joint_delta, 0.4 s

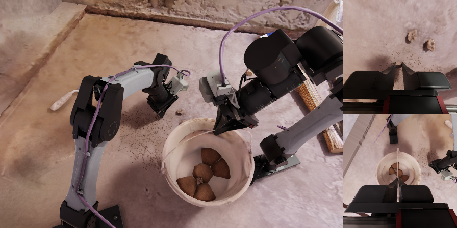R joints 85 60 86 -68 1 -1, 23 -72 321, 7 74 -67, 100 -8 2, 2. L joints -44 129 101 -46 11 28, 324 -25 24, 6 -32 -95, -96 -28 3, 20. Camera -210 120 771, 56 -20 -81, -34 -94 0

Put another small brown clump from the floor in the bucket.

R500500500500500500498 L495435634302600460480
